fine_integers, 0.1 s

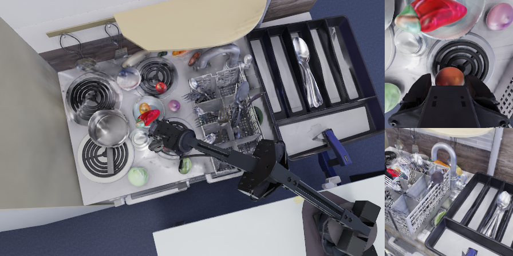R 316 314 45, 0 0 -100, 22 -98 0, 51. Camera 148 301 995, 19 -6 -98, -30 -95 0
31557,31406,4487,31218,3500,15,5140

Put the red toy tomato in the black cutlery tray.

31528,31242,3568,31322,3228,-114,4716
